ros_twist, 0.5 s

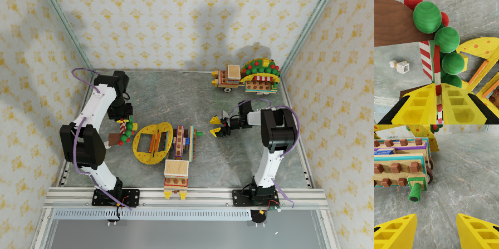R 331 -131 55, 4 94 -33, 100 -6 -3, 47. L 307 279 161, -1 6 -100, 16 -98 -6, 5. Camera -165 3 954, 49 -1 -87, 0 -100 1

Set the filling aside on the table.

right_twist: {linear: {x: 0.023, y: 0.007, z: 0.048}, angular: {x: 0.00, y: 0.21, z: -0.16}}
right_gripper: {position: 0.054}
left_twist: {linear: {x: 0.109, y: -0.003, z: 0.007}, angular: {x: -0.27, y: -0.08, z: -0.06}}
left_gripper: {position: 0.000}
